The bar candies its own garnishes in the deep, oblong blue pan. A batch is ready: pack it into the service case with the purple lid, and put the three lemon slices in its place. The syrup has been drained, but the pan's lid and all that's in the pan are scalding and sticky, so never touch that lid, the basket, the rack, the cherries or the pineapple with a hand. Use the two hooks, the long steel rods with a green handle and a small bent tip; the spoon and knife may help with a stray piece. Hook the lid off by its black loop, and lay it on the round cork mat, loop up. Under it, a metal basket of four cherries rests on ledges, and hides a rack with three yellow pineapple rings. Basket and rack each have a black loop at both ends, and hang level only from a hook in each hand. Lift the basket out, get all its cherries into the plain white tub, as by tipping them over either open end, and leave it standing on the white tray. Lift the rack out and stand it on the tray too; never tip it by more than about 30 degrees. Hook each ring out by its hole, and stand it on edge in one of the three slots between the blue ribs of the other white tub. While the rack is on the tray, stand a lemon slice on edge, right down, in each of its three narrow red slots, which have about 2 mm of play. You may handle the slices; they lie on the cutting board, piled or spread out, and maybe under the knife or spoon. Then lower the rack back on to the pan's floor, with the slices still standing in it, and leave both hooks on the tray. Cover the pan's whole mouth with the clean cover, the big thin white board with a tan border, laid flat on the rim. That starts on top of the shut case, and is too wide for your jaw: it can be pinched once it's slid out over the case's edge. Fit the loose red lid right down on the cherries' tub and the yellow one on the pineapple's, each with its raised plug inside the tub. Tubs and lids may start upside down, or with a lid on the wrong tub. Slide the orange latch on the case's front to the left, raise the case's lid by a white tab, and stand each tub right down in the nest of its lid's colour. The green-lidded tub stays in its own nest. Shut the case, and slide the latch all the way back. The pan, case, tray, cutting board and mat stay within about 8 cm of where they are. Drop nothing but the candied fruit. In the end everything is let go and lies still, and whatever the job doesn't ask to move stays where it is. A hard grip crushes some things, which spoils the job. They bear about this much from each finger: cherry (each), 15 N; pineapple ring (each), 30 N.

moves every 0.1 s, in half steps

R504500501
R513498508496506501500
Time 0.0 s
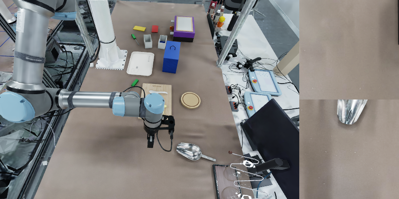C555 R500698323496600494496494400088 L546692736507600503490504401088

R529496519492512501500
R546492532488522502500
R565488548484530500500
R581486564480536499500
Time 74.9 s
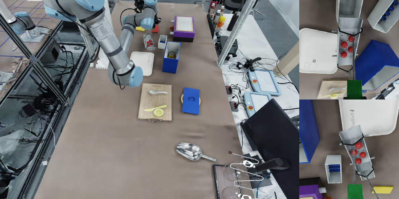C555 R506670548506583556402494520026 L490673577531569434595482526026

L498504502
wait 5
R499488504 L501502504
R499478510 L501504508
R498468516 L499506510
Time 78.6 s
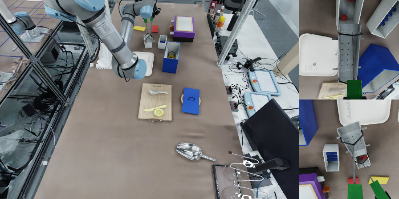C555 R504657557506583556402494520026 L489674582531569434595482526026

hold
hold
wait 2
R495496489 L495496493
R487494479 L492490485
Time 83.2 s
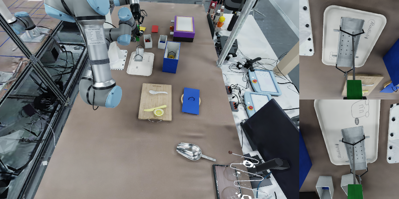C555 R475677517515581556403503523026 L475681548512571431599494511026

R474526467 L486516470
R476526469502502498490 L486516470
R481520476 L489512477
R483518478 L489512479
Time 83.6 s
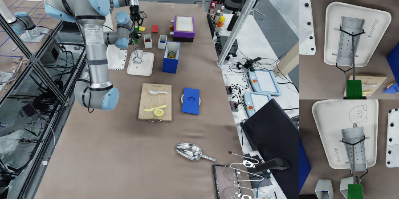C555 R473680514516581556403503523026 L473683545511571431599495510026

R483518480 L492512481500502502490
R483518480 L492514481
R483518480 L492514481
R484518482 L492512481
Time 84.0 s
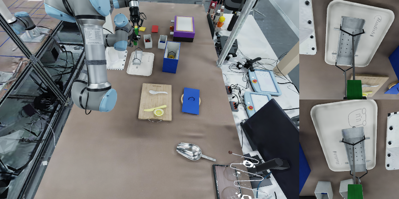C555 R471682511517581556403504524026 L473684542510571431599496510026

R486518484500502498490 L492512483
R488514485 L492510485500502502490
R488514487 L494510487
R491512489 L495508489
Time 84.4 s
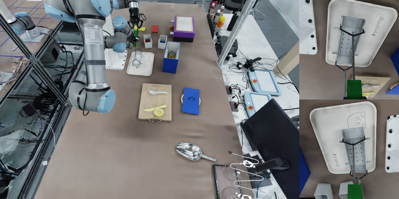C555 R470684510518581556403504524026 L472685540509571431600496509026

R491512489 L495508489
R491512489 L495508491
R493510491 L495508491
R493510491 L495508493
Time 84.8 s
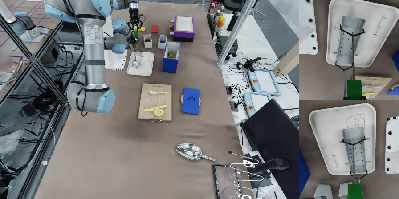C555 R469685509518581556403505525026 L471686539509572431600496509026

R493510491 L495508493
R493510493 L495506493
R495510493500502500490 L495506493
R495510493 L497504492
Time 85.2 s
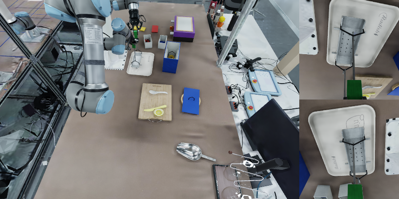C555 R468686508518581556403505525026 L471687539509572431600496509026

R495510493 L497504494
R495510493 L497504494
R495510495 L497504494
R495510495 L497504494
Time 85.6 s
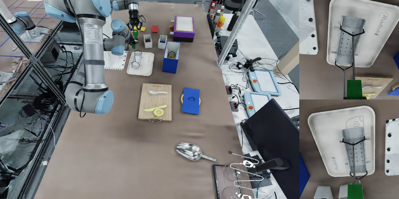C555 R468686507519581556403505525026 L471688538509572431600496509026

R495510495 L497504494500500502490
R495510495 L497504494
R495510493 L495504495
R495508493 L495504495
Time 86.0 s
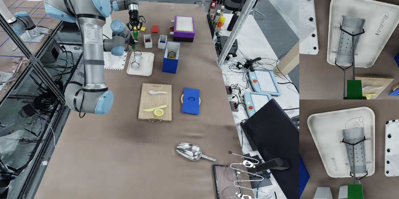C555 R467687507519581556403505525026 L471688538508572431600497509026

R495506495 L497504494
R496506497 L498504496
R498504496 L498502496
R498504498
R498504498
R498504498
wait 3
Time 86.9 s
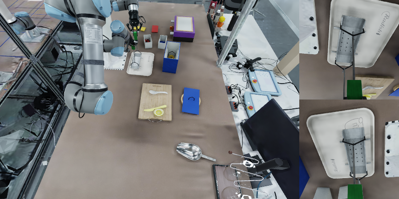C555 R467688506519581556403505525026 L470688537508572431600497509026

hold
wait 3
R502510500 L502512502
R504522499 L502524502
R504528499500502498490 L504530499
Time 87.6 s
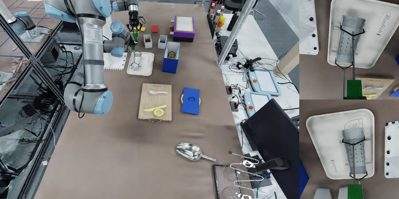C555 R467689506519581556403505525026 L470690537508572431600497509026

R504530499 L502532500
R502530500 L502532500
R500530500 L500530500
R500528500 L500530500
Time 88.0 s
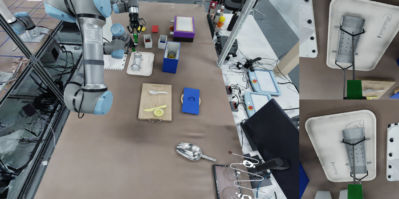C555 R467693506520581556404505526026 L471693537508572431600497509026

R500528502 L500528500
R500528502 L500530500
R502522512 L498522488
R503514524 L497516478
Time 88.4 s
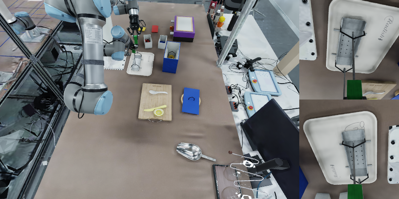C555 R467696506520581556404505526026 L471697536508572431600497509026

R505508536 L496508466
R506502544 L495502460
R504502534 L496502468
R503476524 L497476476
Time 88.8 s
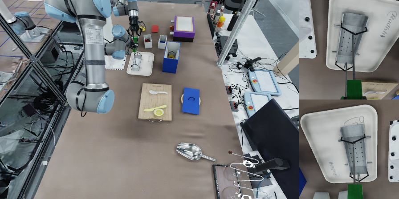C555 R468697510520581556404505526026 L470697532508572431600497509026

R502450514 L498450486
R501426508 L499426492
R501406506 L499406496
R502422504 L502422498
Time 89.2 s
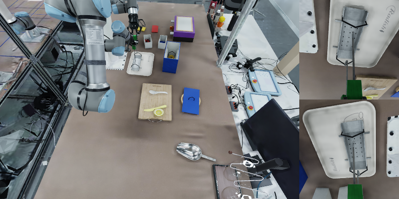C555 R468690512520581555404505526026 L470691531508572431600497509026

R502444502 L502444500
R502466502 L502466500
R502482502 L500482500
R500488502 L500488500
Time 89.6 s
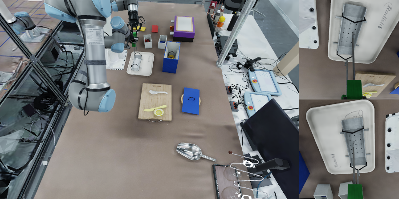C555 R468685512520581555404505526026 L470686531508572431600497509026

R500492502 L500492500
R500494502 L500494500
R500494502 L502494500
R500496502 L502496500
R500496502 L502496500
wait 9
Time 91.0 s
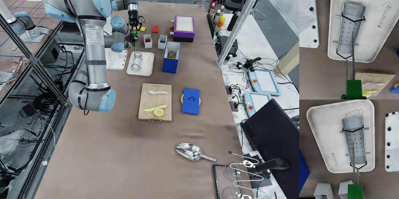C555 R468684512520581556404505526026 L470685531508572431600497509026

R524470499
R546440498500502498490
R568412497
R582394496499502494490
R588384497499502494490
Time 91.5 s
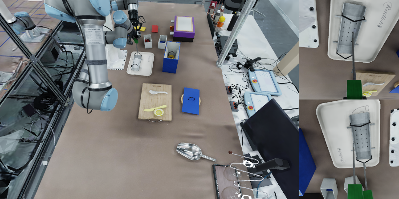C555 R473677512520581556404506527026 L470685531508572431600497509026

R592378496499504494490
R594376496499504494490
R594374496499504494490
R572404497
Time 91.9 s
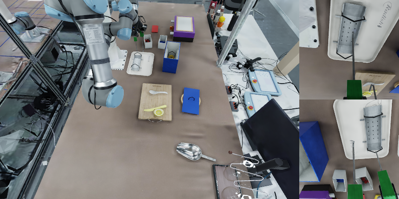C555 R486661512524580555404509528026 L470685531508572431600497509026

R548434498
R528462498
R514480498
R508490499
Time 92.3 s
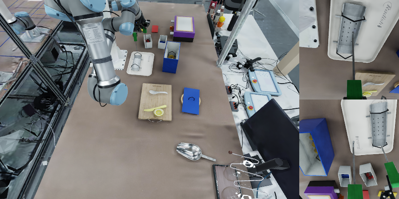C555 R490655512525580555405510529026 L470685531508572431600497509026

R504496499
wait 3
R521506503498500498490
R572524511497502494490
R643546516497506490490
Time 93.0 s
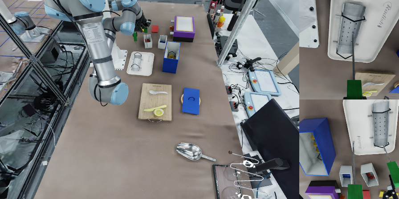C555 R493656512526580554405511529026 L470685531508572431600497509026

R716562515498508486490
R768568502498510482490
R721552496498508486490
R717544481498508486490
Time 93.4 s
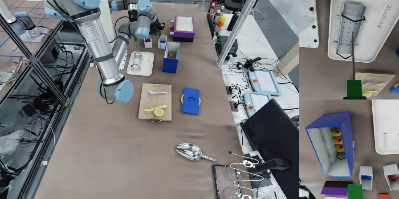C555 R520663513532579552407517532026 L470685531508572431600497509026

R672530476499506490490
R623520480499504492490
R579510486
R543506493
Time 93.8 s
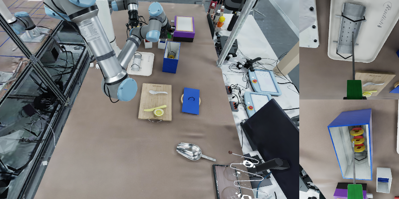C555 R536666511536578551408520534026 L470685531508572431600497509026

R522502495
R512502497
R506500499
hold
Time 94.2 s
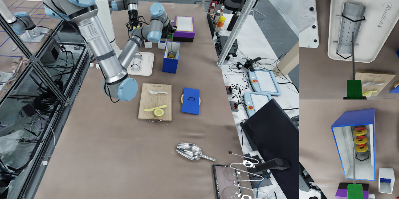C555 R538666511537578551408521534026 L470685531508572431600497509026

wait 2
L522470501
L545440502500500498490
L567410504498500496490
L581388504
L587378505497500494490
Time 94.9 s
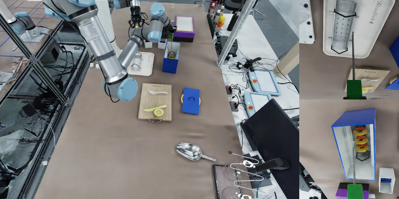C555 R538666511537578551408521534026 L477677531509572431600496509026

L591374505497500494490
L591372505497500494490
L593370504497500494490
L569400503
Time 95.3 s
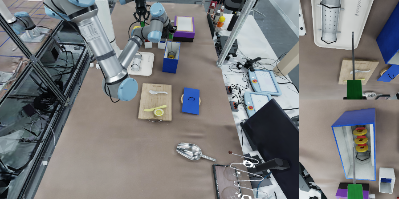C555 R538666511537578551408521534026 L488662532510571430599494509026

L547430504
L527458503
L512476502
L506486501
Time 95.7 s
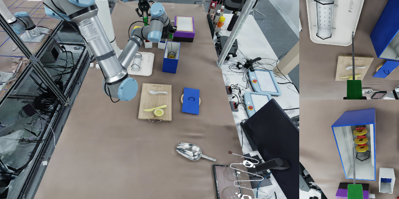C555 R538666511537578551408521534026 L492656532511571430599493509026

L504490499
L502494500
L502494500
L500496500
L500496500
L500496500
L500496500
L500496500
L500496500
L500496500
hold
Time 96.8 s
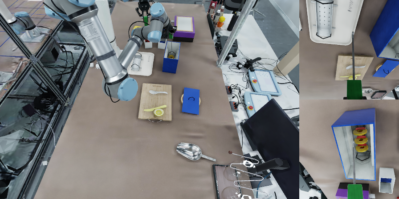C555 R538666511537578551408521534026 L492655532511570430599493509026

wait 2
L514504496
L547518490499500496490
L597534484499500494490
L655552482499500490490
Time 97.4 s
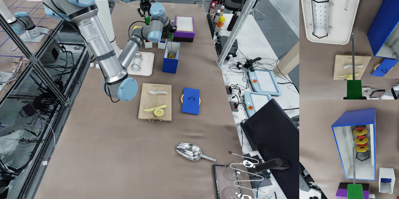C555 R538666511537578551408521534026 L495656532512570429599492509026

L706560490498500488490
L740562504498500486490
L751554521498500484490
L734544535498500486490
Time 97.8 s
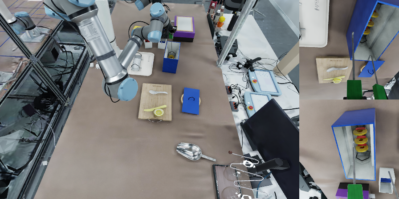C555 R538666511537578551408521534026 L524663531516568429599486509026

L688530537498500488490
L627520530499500492490
L577512520
L540508511
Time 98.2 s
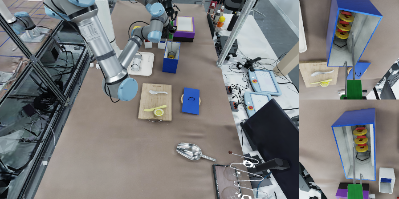C555 R538666511537578551408521534026 L542666534519567428598482509026

L519506506
L510504503
L504504501
L504504501
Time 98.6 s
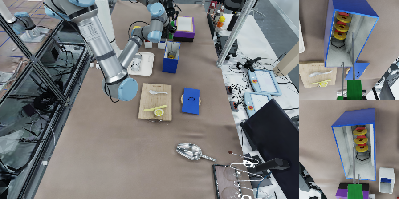C555 R538666511537578551408521534026 L543666535519567428598482509026

L502504502
L502504502
hold
hold
L502504500
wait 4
R502512498 L500512500
R502524498 L500524500
R504536498500498500490 L500534500
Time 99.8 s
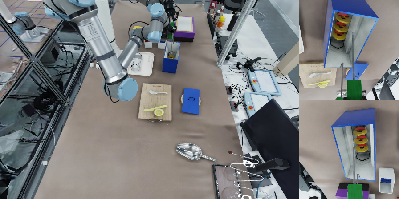C555 R538667511537578551408521534026 L544667535519567428598482509026

R504538498 L498536500
R502542500 L498542500
R502544500 L498546500
R502546500 L498548500
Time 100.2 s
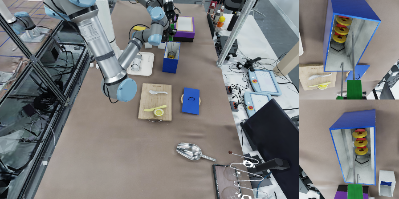C555 R539672511536578552408521533026 L544671534519567428598482509026

R502542500 L498544500
R500542500 L498546502
R500544500 L496546502
R500546500 L496550502
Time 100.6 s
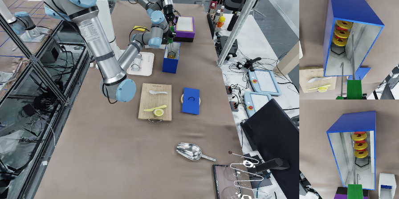C555 R539676511536578552408521533026 L544676534519567428598482509026

R500542498 L496544501
R500544498 L496546501
R500544498 L498546500
R502548500 L498550500
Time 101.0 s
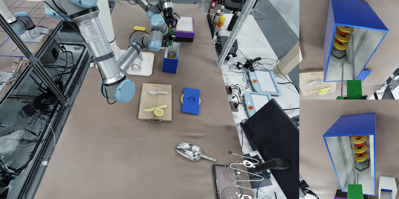C555 R539682511536578552408521533026 L544682534519567428598482509026

R502542500 L498544502
R502544500 L498546502
R500544500 L496546502
R500548500 L496548502
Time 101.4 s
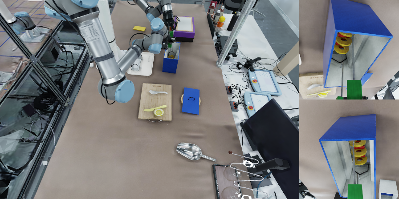C555 R539687511536578552408521533026 L544687535519567428598482509026

R500542500 L496544501
R500544500 L496544501
R500544500 L498546500
R500548500 L498550500
